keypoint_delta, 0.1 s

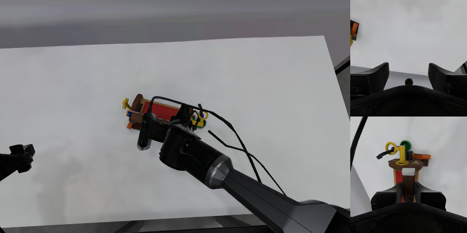R 9 608 166, 2 91 40, -24 40 -89, 21. L -351 491 76, -10 87 49, -97 3 -25, 65. Camera 774, 0 95 31, 100 0 0

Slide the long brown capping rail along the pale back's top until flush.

R491500503496506485501494509 L500500500504500501495500499
